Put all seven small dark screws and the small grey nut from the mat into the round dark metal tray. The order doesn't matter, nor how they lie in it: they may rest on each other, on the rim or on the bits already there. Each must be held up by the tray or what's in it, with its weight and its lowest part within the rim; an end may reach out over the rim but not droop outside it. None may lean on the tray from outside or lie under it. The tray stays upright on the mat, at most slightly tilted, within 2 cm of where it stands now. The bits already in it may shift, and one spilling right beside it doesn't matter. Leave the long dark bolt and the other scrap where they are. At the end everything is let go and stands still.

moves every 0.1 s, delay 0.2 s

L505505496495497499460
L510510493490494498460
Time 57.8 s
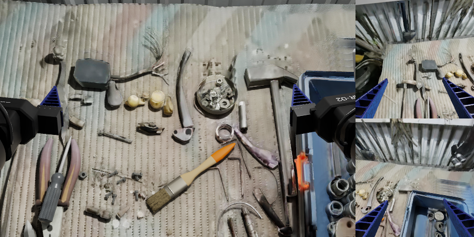C569 R556665327486557581598500517104e567662223 L444666326508557582599501490104e437663220

L522516489484491496460e501496527
L527523485479489495460e501494535
L532529480478489495466
Re500500500 L522518488487493497482e506496518
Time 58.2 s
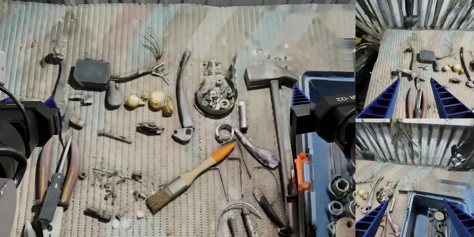C569 R556665327486557581598500517104e567662223 L450674321501574567600495504043e439662227

L525522487489494496495e499497510
L514515490490495499500
L523522484484493498500
L521531480479489499500e445450557
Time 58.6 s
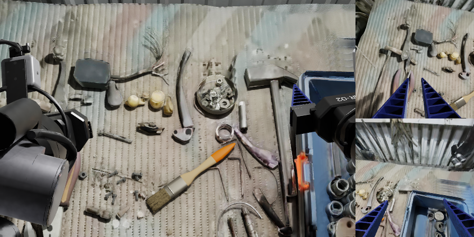C569 R556665327486557581598500517104e567662223 L461683315501585552598489517025e436657238

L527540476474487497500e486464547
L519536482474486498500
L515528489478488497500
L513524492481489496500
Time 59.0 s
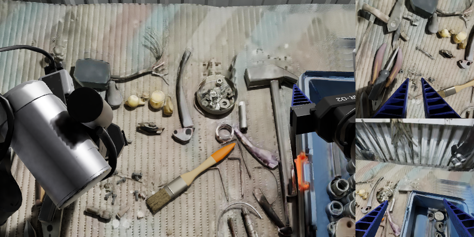C569 R556665327486557581598500517104e567662223 L469695307497598522593495536025e424645253

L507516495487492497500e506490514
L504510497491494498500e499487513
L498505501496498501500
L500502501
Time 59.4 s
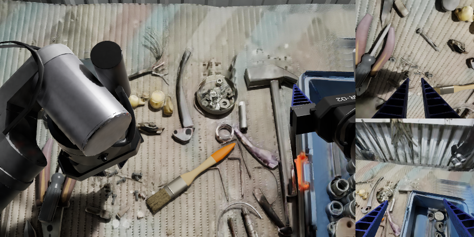C569 R556665327486557581598500517104e567662223 L473703304501600501588499547025e429643259

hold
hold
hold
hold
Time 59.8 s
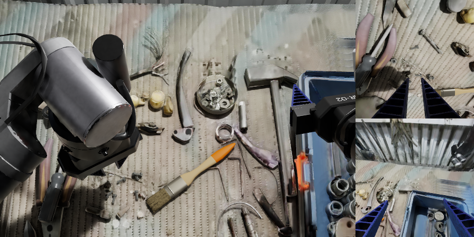C569 R556665327486557581598500517104e567662223 L473703304500600500588500548025e429641261

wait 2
L499500501500505500491
L498500502500511500491
L496500505500518500495
L494500507500524500500e487480512
L493500509501526500500e487476514
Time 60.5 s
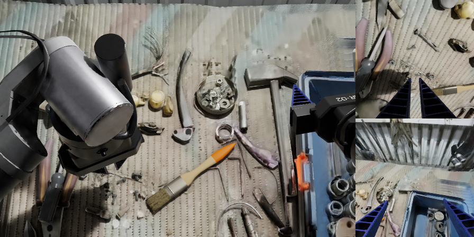C569 R556665327486557581598500517104e567662223 L473703305500600500595500532017e428639262

L490500511501526501500
L492500509500525501500
L492499510500525501500
L492500510500526501500e496484509
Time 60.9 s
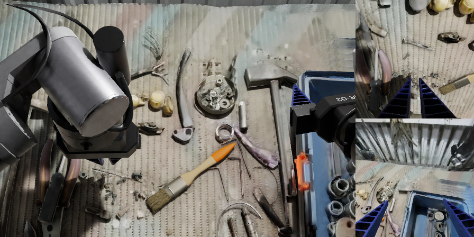C569 R556665327486557581598500517104e567662223 L471703308500600500600500494017e425632267

L492500511500525500500e496483509
L491499510501525501500
L492499508500525501500
L495500506500523500500
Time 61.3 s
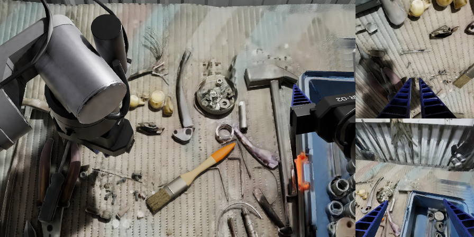C569 R556665327486557581598500517104e567662223 L469703312500600500590500456017e425627270

L495500506500520500500
L496500503500514500500
L497499503500508500500
L497500501500504500500
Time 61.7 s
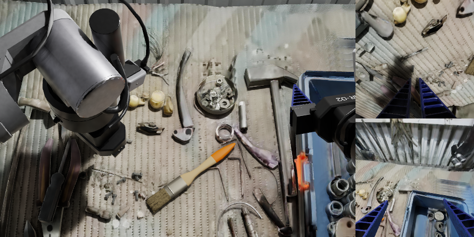C569 R556665327486557581598500517104e567662223 L468703314500600500573500432017e425625271

hold
hold
hold
hold
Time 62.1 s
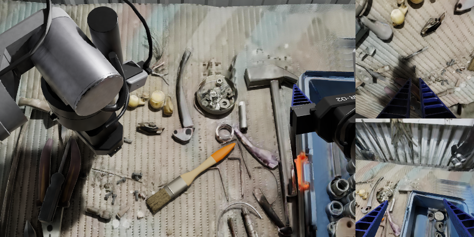C569 R556665327486557581598500517104e567662223 L467703315500600500571500429017e425625271

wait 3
L500507500
L500512500
L500513499
L501511500
L500506500
L500505499
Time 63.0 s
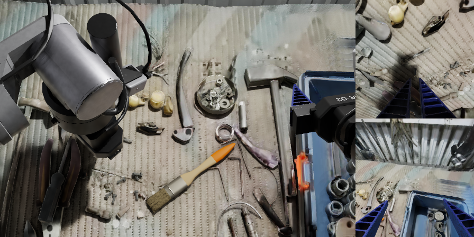C569 R556665327486557581598500517104e567662223 L467707315500600500570500429017e425627270

L500505500
L500507500
L501507500
L501505500
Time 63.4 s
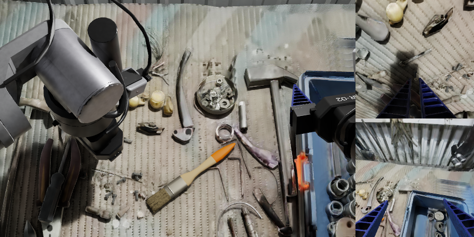C569 R556665327486557581598500517104e567662223 L467709315500600500571500429017e426627270

L501504500
L501503500
L501502499
L501501500
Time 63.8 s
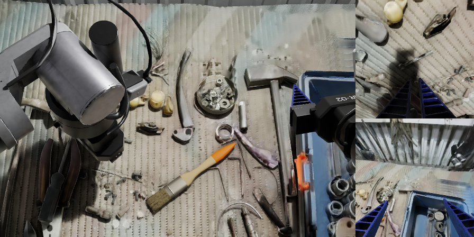C569 R556665327486557581598500517104e567662223 L467711315500600500571500429017e426628270

hold
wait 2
L500501500500500500483
L500501500500500500483
L500500500500500500494
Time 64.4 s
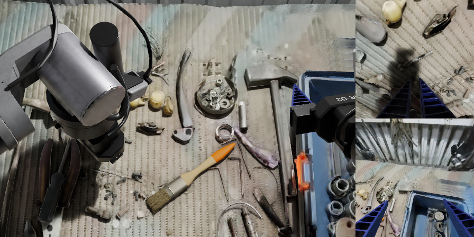C569 R556665327486557581598500517104e567662223 L467711315500600500571500429006e426628270

hold
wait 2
L500493500
L500486500501499500497
L507474505503495498497
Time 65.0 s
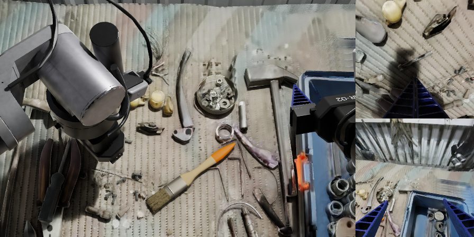C569 R556665327486557581598500517104e567662223 L467711314500600499570499429004e426628270

L514467509505493496497
L534473521507492495497
L549483529507491494497
L559492531507490493497
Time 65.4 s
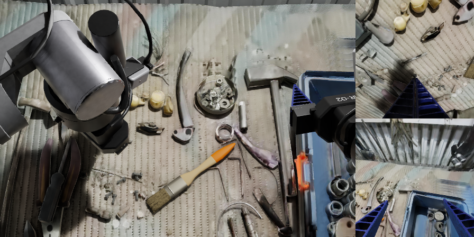C569 R556665327486557581598500517104e567662223 L473701318504600506577501436004e428626271

L554496533508489494497
L555499532507489494497
L554499532507489494497
L547502528507489494497
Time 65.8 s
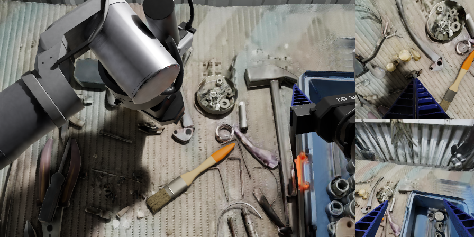C569 R556665327486557581598500517104e567662223 L497699331512598518585499448004e444625275

L540504524507489494497
L527510517506490495497
L520514512505492495497
L508514506504494497497
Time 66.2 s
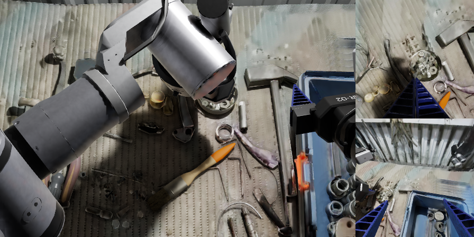C569 R556665327486557581598500517104e567662223 L515700340517594530592496461004e458624275

L502511500502496498497
L500506499
L499502501
hold
